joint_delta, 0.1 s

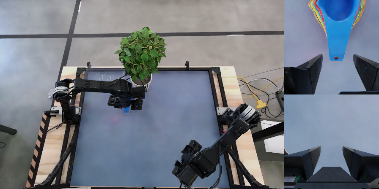R joints 44 110 86 -64 19 -100, -214 -155 107, 22 25 -94, 81 -59 3, 46. L joints 10 107 80 -64 1 -72, 52 128 89, -3 0 -100, -14 -99 0, 51. Camera -292 27 1025, 42 1 -91, 1 -100 -1

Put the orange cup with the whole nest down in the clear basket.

R500500500500500500501 L504517469539513508502
